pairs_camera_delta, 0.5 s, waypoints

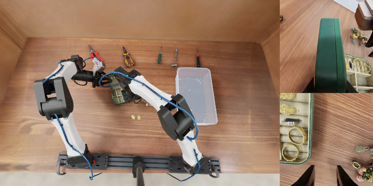R -34 28 859, 2 33 95, 94 -33 9, 26. L -167 -75 864, 88 10 46, 26 70 -66, 23. Camera 857, 0 -37 -93

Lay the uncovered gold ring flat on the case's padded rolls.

R: position x=+68 y=+0 z=-11 rotation rx=-0.5 ry=-13.6 rz=-33.3 grip=-1 | L: position x=+0 y=+0 z=+0 grip=-3
